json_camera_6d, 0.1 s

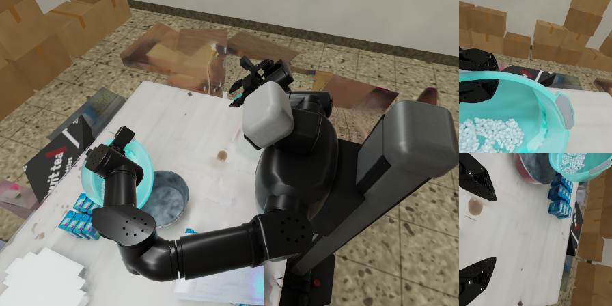R -5 -261 1237, -74 40 54, -1 -81 59, 92. L -516 9 955, -61 -10 79, 62 55 56, 7. Camera 1182, 0 -58 -81
{"right": {"position": [-0.005, -0.261, 1.237], "rotation": [-0.667, -0.432, -0.607, -0.010, -0.809, 0.587], "gripper": 0.092}, "left": {"position": [-0.516, 0.009, 0.955], "rotation": [0.487, -0.831, 0.268, 0.625, 0.546, 0.558], "gripper": 0.007}}

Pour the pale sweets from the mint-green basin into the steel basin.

{"right": {"position": [-0.005, -0.261, 1.237], "rotation": [-0.668, -0.432, -0.606, -0.010, -0.809, 0.587], "gripper": 0.092}, "left": {"position": [-0.505, 0.002, 0.952], "rotation": [0.546, -0.790, 0.279, 0.547, 0.589, 0.595], "gripper": 0.000}}
